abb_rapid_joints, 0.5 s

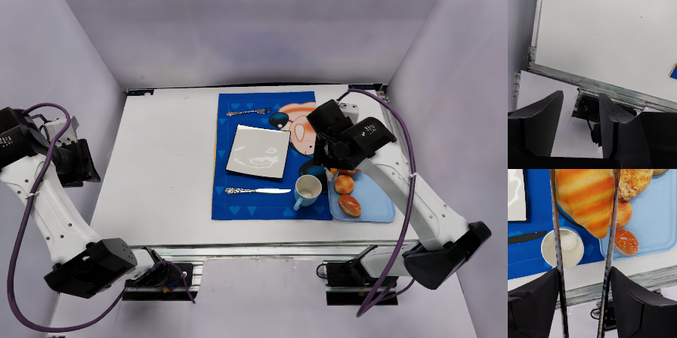R joints 33 80 88 -76 25 39, 260 -199 254, 51 -17 -84, -21 -98 7, 51. L joints 37 77 97 -87 9 20, 198 435 287, 40 11 -91, 27 -96 1, 39. Camera -110 -1 898, 48 2 -88, 0 -100 -2
T_ROB_R: MoveAbsJ [32.8,80.4,88.5,-76.1,25.0,39.1], vmax, fine, tool0;
T_ROB_R: g_MoveTo 51.4;
T_ROB_L: MoveAbsJ [37.2,76.8,96.8,-87.2,9.2,20.2], vmax, fine, tool0;
T_ROB_L: g_MoveTo 38.7;

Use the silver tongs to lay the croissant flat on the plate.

T_ROB_R: MoveAbsJ [37.7,101.6,106.9,-63.6,11.3,13.4], vmax, fine, tool0;
T_ROB_R: g_MoveTo 40.8;
T_ROB_L: g_MoveTo 39.6;
